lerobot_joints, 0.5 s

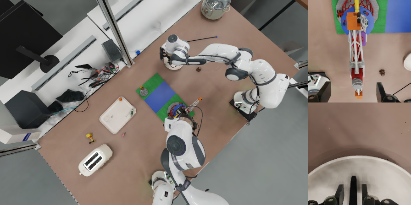R joints 17 60 2 -58 -3 116 -28, 726 -293 22, -5 -5 -100, 75 -66 -1, 27. L joints 30 -48 -59 -118 -67 100 -105, 302 35 439, 1 -50 -87, 100 -1 2, 65. Camera 409 205 1181, 10 -9 -99, -68 -74 0
{"right_j1.pos": 16.6, "right_j2.pos": 60.5, "right_j3.pos": 1.5, "right_j4.pos": -58.0, "right_j5.pos": -3.0, "right_j6.pos": 115.8, "right_j7.pos": -27.6, "right_grip.pos": 32, "left_j1.pos": 30.1, "left_j2.pos": -47.8, "left_j3.pos": -59.3, "left_j4.pos": -117.7, "left_j5.pos": -67.0, "left_j6.pos": 100.3, "left_j7.pos": -104.6, "left_grip.pos": 77}

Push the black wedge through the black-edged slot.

{"right_j1.pos": 16.6, "right_j2.pos": 60.8, "right_j3.pos": 1.5, "right_j4.pos": -58.0, "right_j5.pos": -3.1, "right_j6.pos": 116.0, "right_j7.pos": -27.6, "right_grip.pos": 32, "left_j1.pos": 30.1, "left_j2.pos": -47.8, "left_j3.pos": -59.3, "left_j4.pos": -117.7, "left_j5.pos": -67.0, "left_j6.pos": 100.3, "left_j7.pos": -104.5, "left_grip.pos": 77}
